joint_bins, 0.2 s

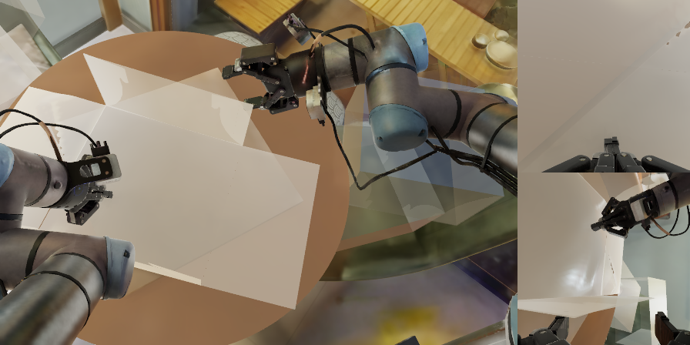R joints 69 -80 116 -131 -32 7, 602 -153 222, 35 77 -53, 23 48 85, 87. L joints 65 -68 121 -162 -104 94, 551 116 44, 19 -37 -91, 82 -46 35, 0. Camera 217 52 751, 36 -31 -88, -36 -91 18

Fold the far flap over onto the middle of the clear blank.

130 125 133 123 125 132 255 128 128 128 128 128 128 0
